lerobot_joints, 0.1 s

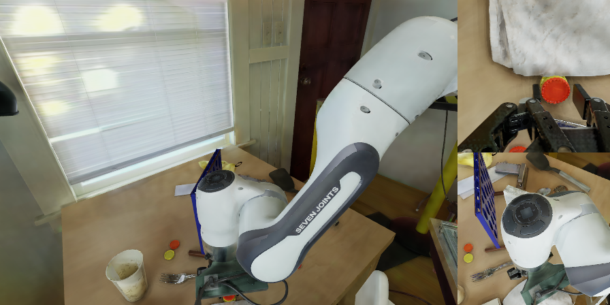R joints 20 43 1 -101 -2 143 80, 612 240 26, -1 0 -100, 84 54 0, 41. Camera 429 522 601, 42 -78 -47, -89 -45 -7
{"j1.pos": 20.4, "j2.pos": 42.7, "j3.pos": 0.8, "j4.pos": -101.0, "j5.pos": -2.1, "j6.pos": 143.0, "j7.pos": 80.3, "grip.pos": 46}

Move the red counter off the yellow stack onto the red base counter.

{"j1.pos": 20.4, "j2.pos": 42.7, "j3.pos": 0.8, "j4.pos": -101.0, "j5.pos": -2.1, "j6.pos": 142.9, "j7.pos": 80.3, "grip.pos": 42}
